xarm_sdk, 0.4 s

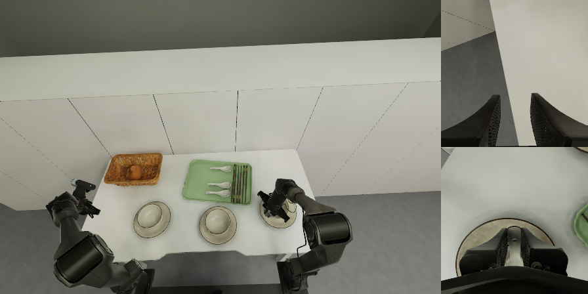R 228 -248 94, -9 18 -98, 80 60 4, 15. L 257 548 209, 37 34 -87, -22 -88 -43, 26. Camera -115 -40 987, 65 0 -76, -4 -100 -3
right.set_servo_cartesian([228.4, -247.7, 93.6, 177.9, -11.3, 127.5])
right.set_gripper_position(132)
left.set_servo_cartesian([256.5, 547.7, 209.4, -153.5, -14.3, -20.9])
left.set_gripper_position(220)

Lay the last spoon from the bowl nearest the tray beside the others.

right.set_servo_cartesian([229.9, -247.8, 163.3, 170.6, -8.1, 128.3])
right.set_gripper_position(0)
left.set_servo_cartesian([256.5, 547.6, 209.3, -153.5, -14.3, -20.9])
left.set_gripper_position(222)
